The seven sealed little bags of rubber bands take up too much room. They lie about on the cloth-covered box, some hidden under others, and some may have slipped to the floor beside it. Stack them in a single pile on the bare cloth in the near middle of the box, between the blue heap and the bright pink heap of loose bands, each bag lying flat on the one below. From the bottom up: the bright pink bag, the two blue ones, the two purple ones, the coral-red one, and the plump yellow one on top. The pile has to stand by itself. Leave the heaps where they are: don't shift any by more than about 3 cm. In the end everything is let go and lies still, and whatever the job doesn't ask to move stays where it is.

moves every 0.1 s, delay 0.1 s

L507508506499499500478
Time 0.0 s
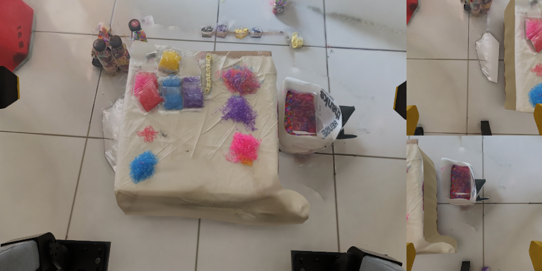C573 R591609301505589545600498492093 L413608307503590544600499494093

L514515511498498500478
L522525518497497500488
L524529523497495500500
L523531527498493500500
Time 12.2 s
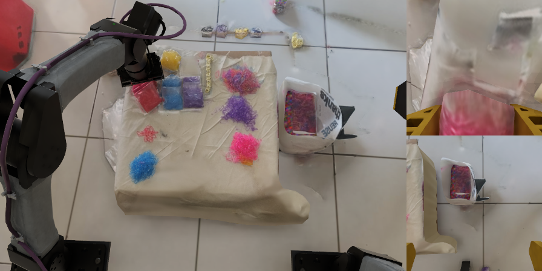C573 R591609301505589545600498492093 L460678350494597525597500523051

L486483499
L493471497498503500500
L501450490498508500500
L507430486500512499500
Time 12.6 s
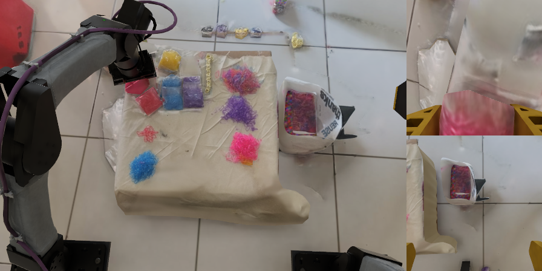C573 R591609301505589545600498492093 L457677350493597523597501523051

L515431476501514498500
L522437467502514497500
L529449460501514497500
L522468465499511498500
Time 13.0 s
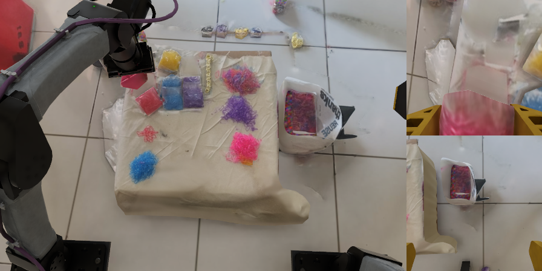C573 R591609301505589545600498492093 L462660345496596527599501512051

L519483462497510499500
L519489459497510499500
L522488455498511498500
L521482466501509497500
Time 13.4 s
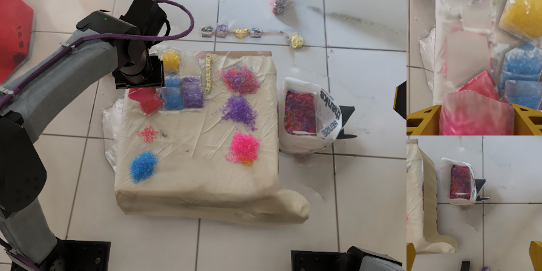C573 R591609301505589545600498492093 L467661335496597523600503504051

L523479469502508496500
L523481469502508496500
L525485462502508496500
L521485470502507496500
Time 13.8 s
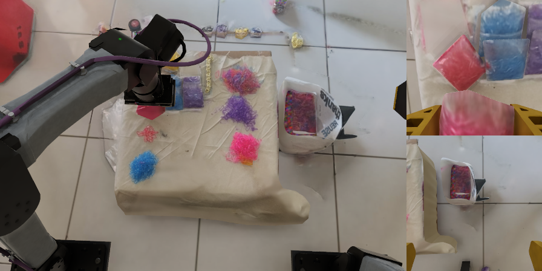C573 R591609301505589545600498492093 L473660324497598521600504494051

L522484471503506495500
L524483473504506495500
L526485466503507495500
L522484473503506495500
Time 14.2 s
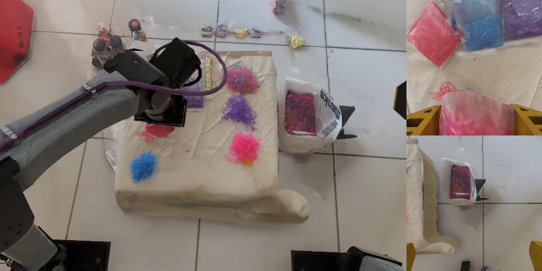C573 R591609301505589545600498492093 L480661313499598520599504486051

L522489475504506495500
L523493475504506495500
L525497473503506495500
L522493479503505495500
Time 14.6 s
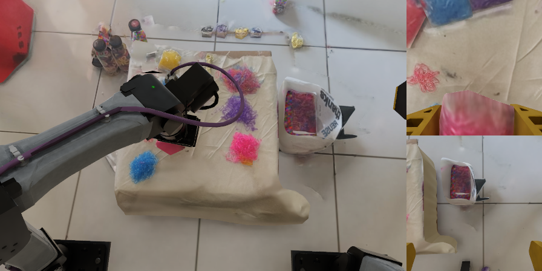C573 R591609301505589545600498492093 L488663302501598520597504476051

L517497489504504495500
L513502496504503495500
L511506498503503495500
L512506498503504496500
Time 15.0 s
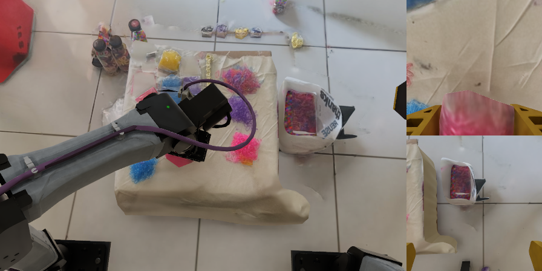C573 R591609301505589545600498492093 L491665298503598521596503473051

L512504499503504496500
L509505500502503497500
L507507501501502498500
L505509501
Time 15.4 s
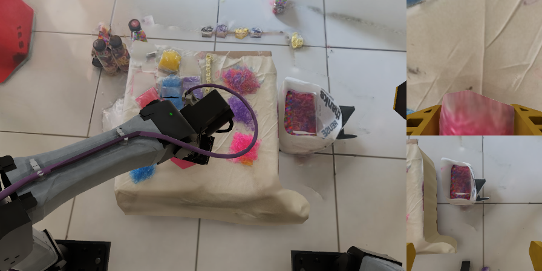C573 R591609301505589545600498492093 L494667298506597523596501471051

L505510501
L504510500
L505508501
L504505500
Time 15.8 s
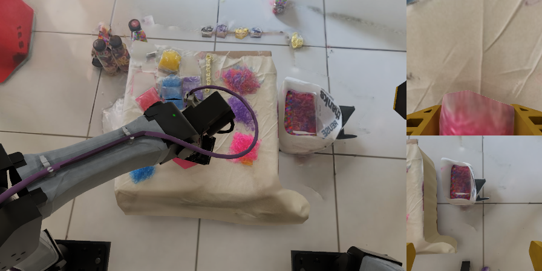C573 R591609301505589545600498492093 L494670299506597523596501471051

L503503500
L502502499
L502501498
L501501498
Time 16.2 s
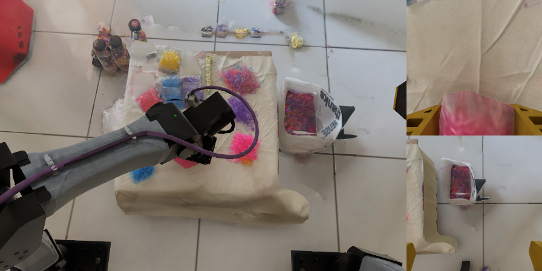C573 R591609301505589545600498492093 L495670299506597523596501471051

L501501498
L501501498
L502501498
L502501499
L502501499
L502501499
L502501499
L502501499
L501501498
L501501498
L501500498
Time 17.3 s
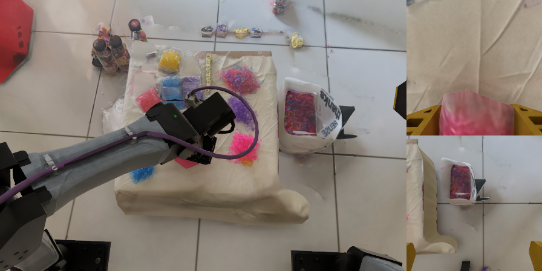C573 R591609301505589545600498492093 L495671299506597523596501471051

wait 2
L503507501
L505514503
L505518504
L505518504
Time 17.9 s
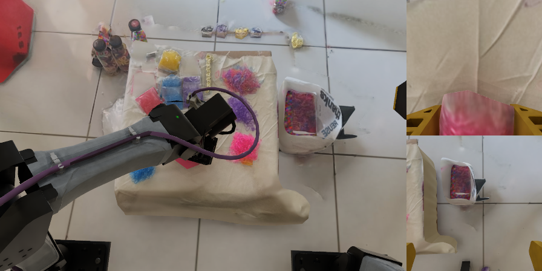C573 R591609301505589545600498492093 L496674299506597523596501471051

L504511503
L504506503
L502502502
L501502501
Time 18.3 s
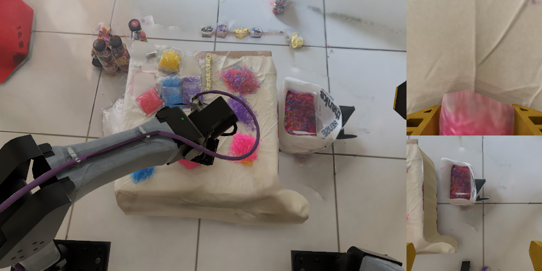C573 R591609301505589545600498492093 L497677300506597523596501470051

L500502500500501500520
L500502500500501500520
L500501500500501500513
hold
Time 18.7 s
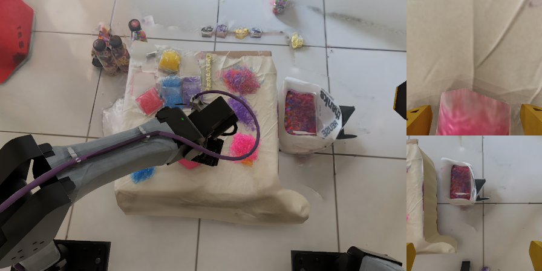C573 R591609301505589545600498492093 L497677300507597524595500470070

hold
hold
L499491499
L499480499
L498472501500507502500
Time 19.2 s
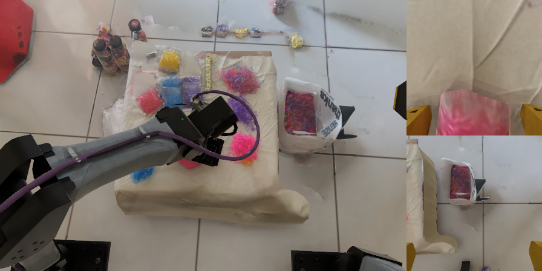C573 R591609301505589545600498492093 L497677300507597524595501470071

L498464504501513502500
L496460510502520503496
L492460513502524504500
L487461518502525504500
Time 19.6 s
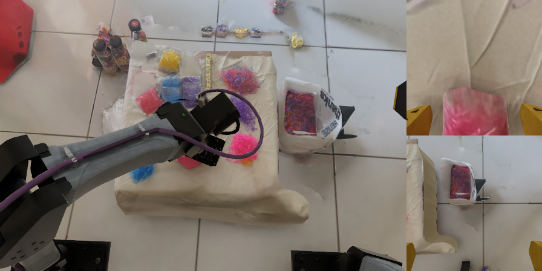C573 R591609301505589545600498492093 L497674301506597523590504458069

L484462520502526503500
L484465520502528503500
L485466520502529503500
L487468521502530503500
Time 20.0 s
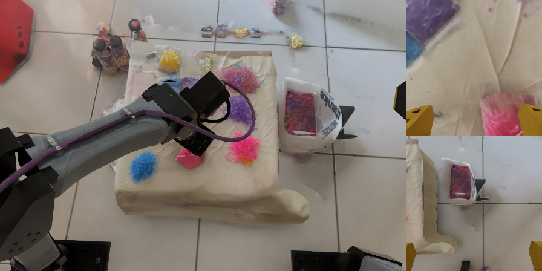C573 R591609301505589545600498492093 L492670308504597523577511438068

L488469521502530502500
L487472520501530502500
L487476519501530503500
L487478520501530503500
